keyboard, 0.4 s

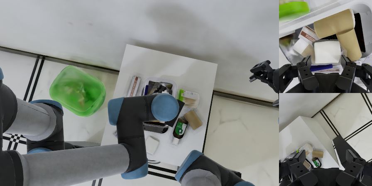R 360 697 143, -2 100 -2, 65 0 -76, 85. L 46 943 150, -9 97 21, -46 15 -87, 63. Camera 1003, 0 98 19, 100 0 0

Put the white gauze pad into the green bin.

L> f2 x15
